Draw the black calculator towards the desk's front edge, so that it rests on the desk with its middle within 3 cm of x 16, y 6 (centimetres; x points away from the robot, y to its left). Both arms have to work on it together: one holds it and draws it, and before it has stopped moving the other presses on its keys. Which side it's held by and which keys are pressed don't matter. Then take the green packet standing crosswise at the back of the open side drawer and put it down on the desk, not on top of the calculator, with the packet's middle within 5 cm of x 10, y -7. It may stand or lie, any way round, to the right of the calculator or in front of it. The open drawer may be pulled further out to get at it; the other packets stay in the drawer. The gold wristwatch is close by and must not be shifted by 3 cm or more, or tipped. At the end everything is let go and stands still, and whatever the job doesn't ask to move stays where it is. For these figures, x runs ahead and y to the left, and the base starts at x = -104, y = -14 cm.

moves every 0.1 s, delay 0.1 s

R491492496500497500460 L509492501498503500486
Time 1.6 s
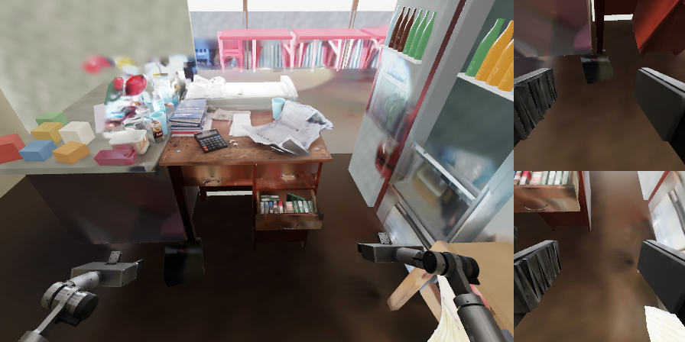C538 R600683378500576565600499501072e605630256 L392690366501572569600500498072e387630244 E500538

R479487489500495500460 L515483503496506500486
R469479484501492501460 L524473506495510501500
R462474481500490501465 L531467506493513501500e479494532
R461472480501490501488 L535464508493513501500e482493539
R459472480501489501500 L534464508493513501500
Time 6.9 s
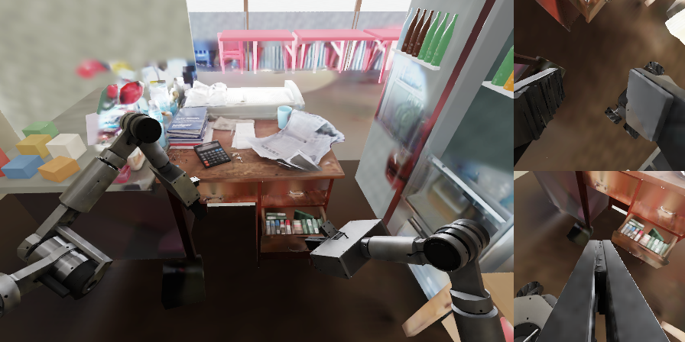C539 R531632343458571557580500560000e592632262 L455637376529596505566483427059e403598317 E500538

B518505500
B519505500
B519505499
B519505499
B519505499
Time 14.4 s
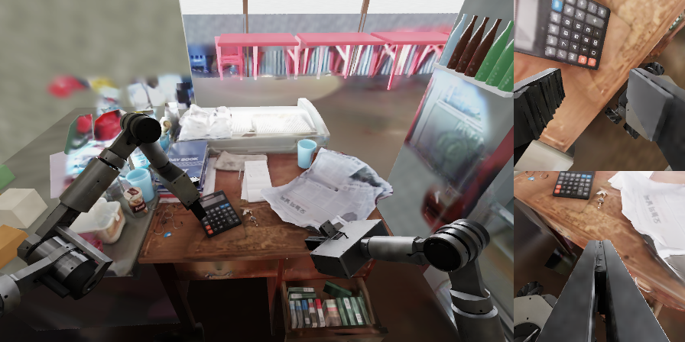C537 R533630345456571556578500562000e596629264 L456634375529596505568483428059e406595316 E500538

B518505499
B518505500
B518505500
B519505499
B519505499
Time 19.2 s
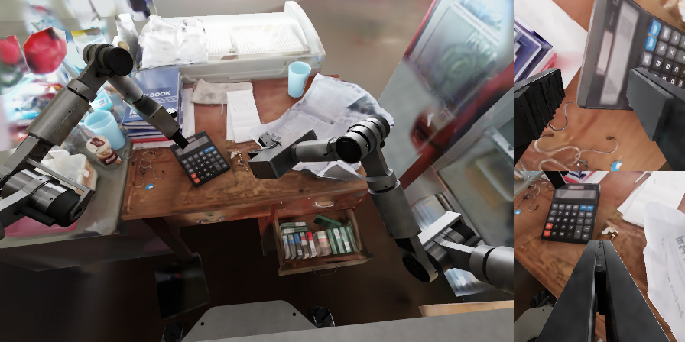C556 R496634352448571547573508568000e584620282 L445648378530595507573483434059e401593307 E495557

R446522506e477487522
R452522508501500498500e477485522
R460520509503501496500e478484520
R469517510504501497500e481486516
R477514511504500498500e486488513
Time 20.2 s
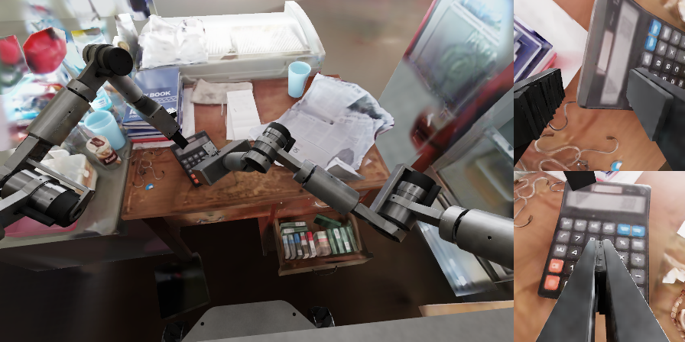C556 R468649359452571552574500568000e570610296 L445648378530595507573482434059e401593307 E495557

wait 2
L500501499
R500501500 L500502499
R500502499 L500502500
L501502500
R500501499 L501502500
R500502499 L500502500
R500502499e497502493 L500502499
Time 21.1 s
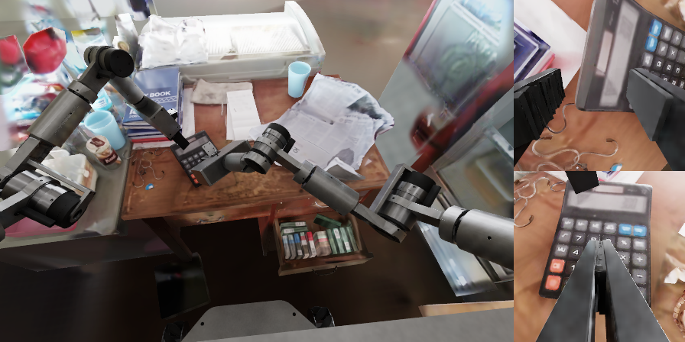C556 R467649359452571552574500568000e570610295 L446648378530595508573482434059e402593306 E495557

Re497502493 L500503499
R500502499 L500503500
L500502500
R500501499 L500502499500501501500
R500502499 L501502499
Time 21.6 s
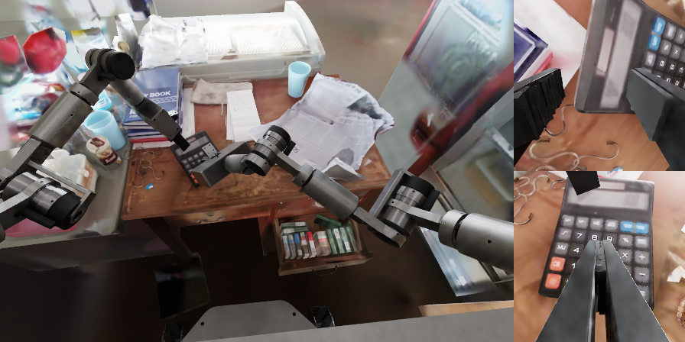C556 R467650359452571552574501568000e569611293 L446650378530595508573483434059e402593306 E495557

L501502500
R500501499 L500502500
R499501499 L500502500
R500502499 L501502500
L501502500
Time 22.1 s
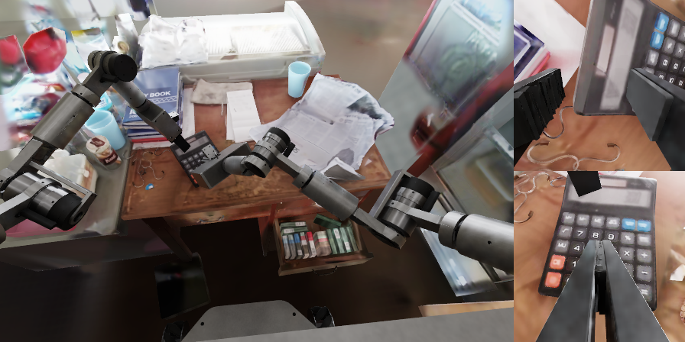C556 R467651358452571552574500568000e569611293 L446651378529595507572483433059e402594306 E495557

R500501500 L500503499
R499501500 L500503499
R500501500 L501502499
R500501500 L501501499
R500502500 L501501498
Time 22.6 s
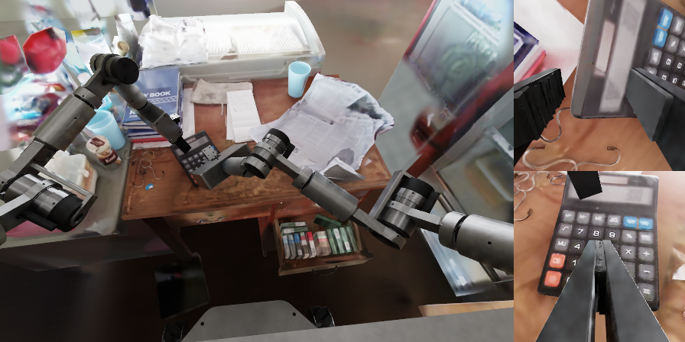C556 R467651358452571552574500568000e569611293 L446652377529595507572483433059e402594306 E495557

L501502498
R500501500 L501502499
hold
hold
hold
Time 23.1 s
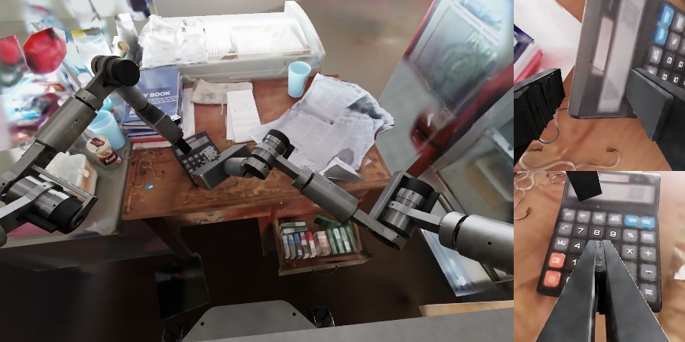C556 R467652358452571552574500568000e569612292 L447653377529595508572483433059e402595305 E495557

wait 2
R500501500500500500506 L500500500500500500495
R499503501 L500500500500500500495
R499504501 L500500500500500500493
R499504501 L500500500500500500493
R498503496 L499500494500500500493
R498501489 L499500489500500500495
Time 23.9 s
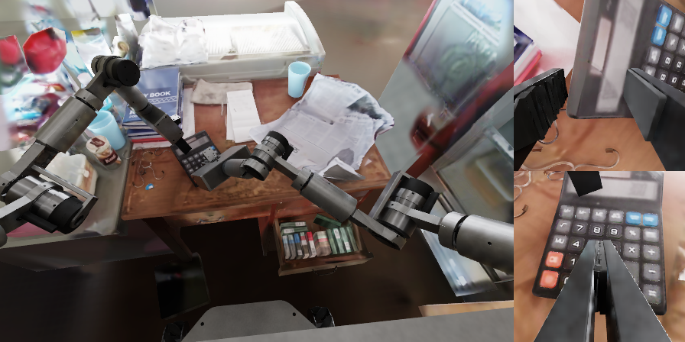C556 R467653358452571552574500568000e569612292 L447653376529595508573483433053e402595305 E495557

R498500489 L499501489500500500493
R498501490 L499501490500500500493
R499501490 L499501490500500500493
R499500490 L499501490500501500493
R499501492 L499501492500501500493
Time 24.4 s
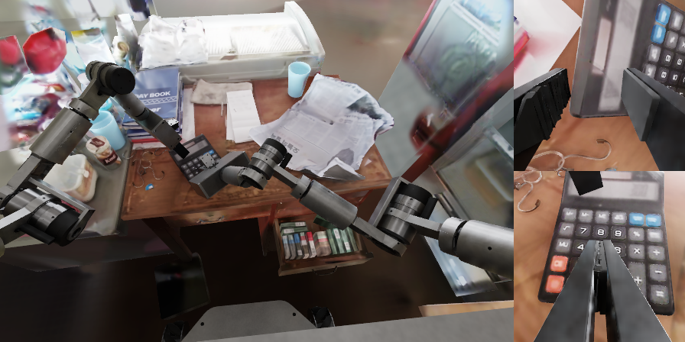C556 R466653353452571552574500568000e569613289 L446652371529595509573484433046e400600301 E495557

R498502494 L500501493500500500493
R498501494 L500501493500500500493
R499501493 L499501493500500500495
R500501494 L499501493499500500506
R499501495 L500502494
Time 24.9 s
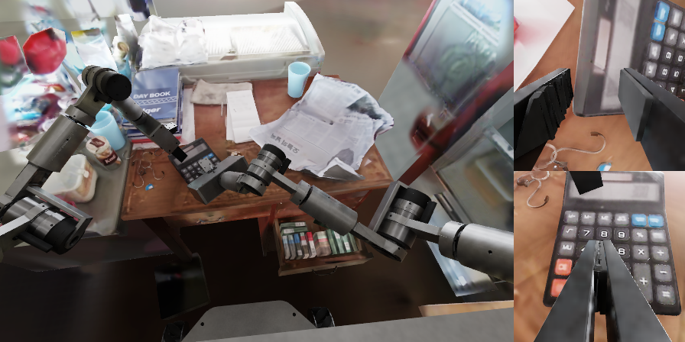C557 R461653348452570552573500568000e565614286 L441653366529595509573484434042e394602296 E495557

R499501495 L500501495
R500501496 L500501496
R499501496e502500505 L500502496
R499502496e502500505 L500501496
R500501497 L500501496
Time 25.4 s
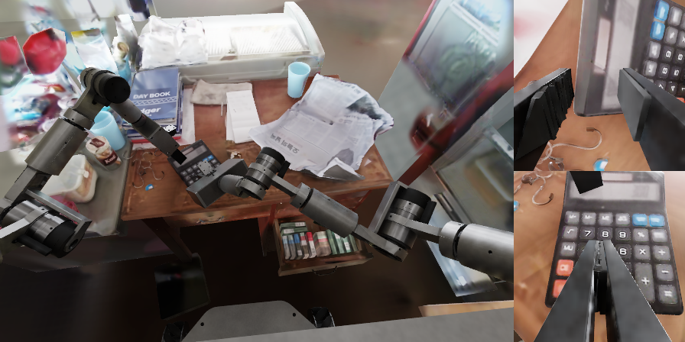C557 R460653346452570552573500568000e565614286 L441652364529595509573484433041e394603295 E495557

R500501497 L500502496
R499502497 L500502496500500500506
R499501497 L499501496
R500501496 L499501496
R500501496 L500501496
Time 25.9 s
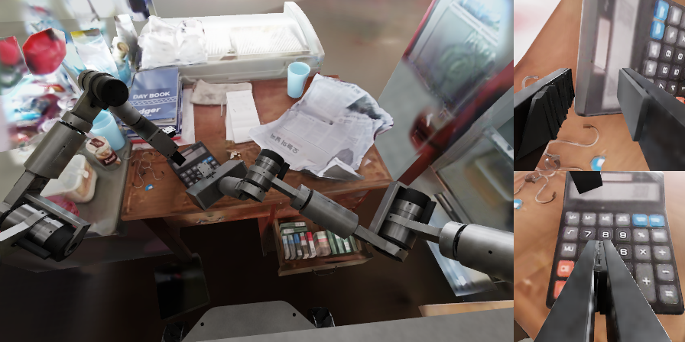C557 R462655344452570552573500568000e567616285 L442654362529595509573484434040e395606293 E495557

R500501497 L500501497
R499501497 L500501497
R499502497 L500501496
R500502497 L500502496
R500501497 L500502497500501500506
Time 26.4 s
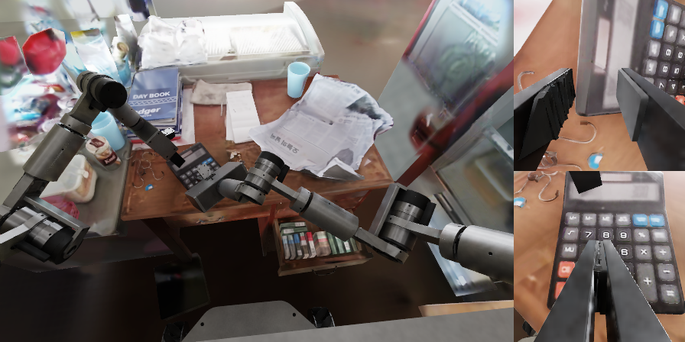C557 R462655343452570552573500568000e567617285 L442654360529595509573484434039e395607293 E495557

R499501497e502499505 L500501498
R499502498e501499505
R500501499
hold
hold
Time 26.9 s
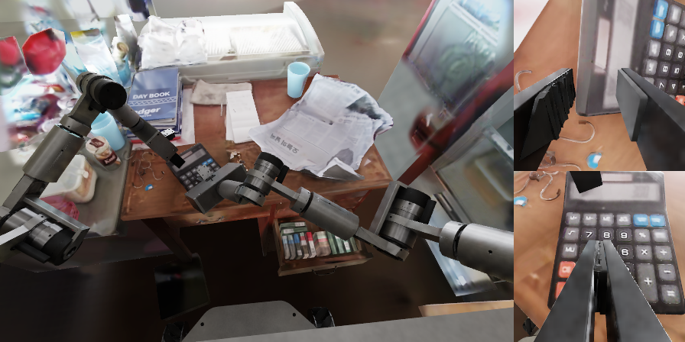C557 R462655342452570552573500568000e567616286 L442654360529595509573484433038e395607292 E495557

R500500500 L500500500
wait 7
R500494500500500500490 L500501499500500500526
R500489500 L500501500500500500526
R499492500 L500501500500500500506
R501492496501498500500 L500498500
R503491492501497501500 L499496500
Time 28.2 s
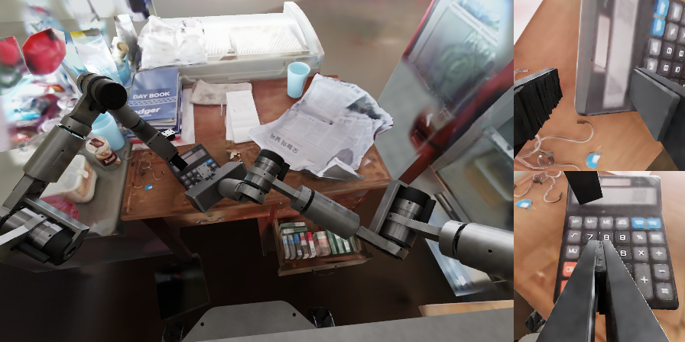C557 R462652341452571552573500568000e567616286 L442655359529595508573484433064e395607292 E495557

R503490492500497501500 L500495500
R504491492500497500500 L500495500
R503491492501497501500 L500496500
R503492492501497501500 L500496500
R509484479501491501500 L498485498
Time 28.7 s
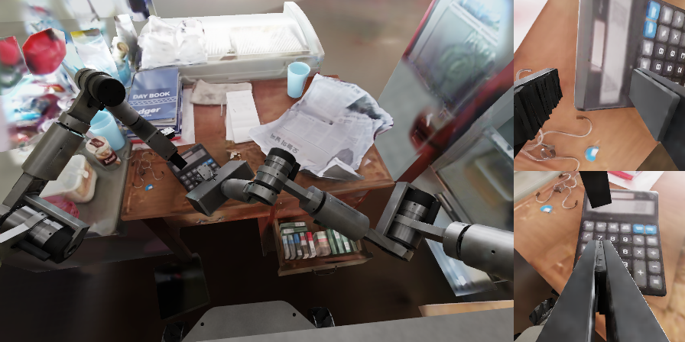C557 R464647337447569549569501572000e571618286 L443652359529596508572484433064e395607293 E495557

R514475465502486502500 L497475496
R516473462502486503500 L492471488
R516473462502485503500 L486470480
R510483478502491502500 L490480486
R504493493501497501500 L495490493
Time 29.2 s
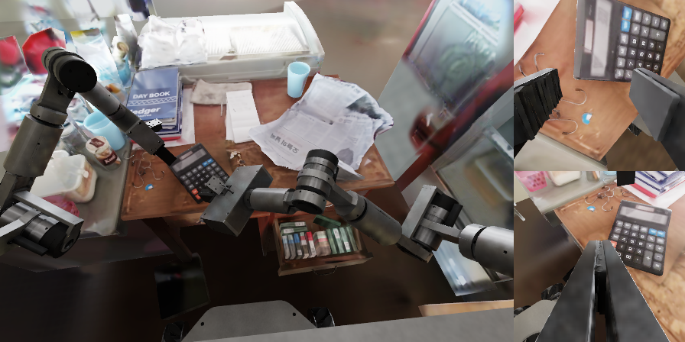C557 R471633318433565537548500587000e582621286 L438638353529595508572484432064e393606294 E495557

R502498496 L496493494
R502498496500499500500 L496494495
R502498496500498500500 L496494495
R501498497 L497495496
R501498498 L497496497
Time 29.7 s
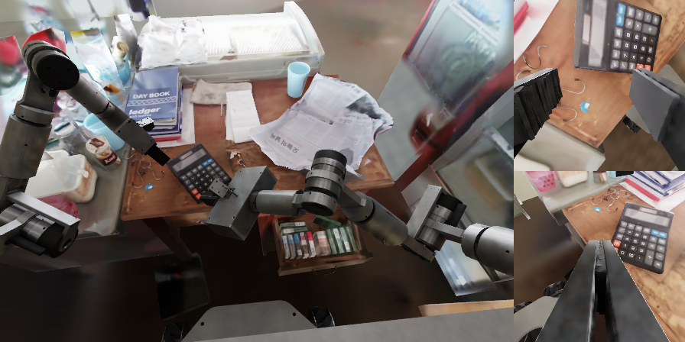C557 R472632316433565535546500589000e584621286 L436634350529595508572484433064e392606294 E495557

R501498498501499500500 L497496496
R501498498 L498496496
R501499498500499501500 L498497497
R501499498 L498498498
hold
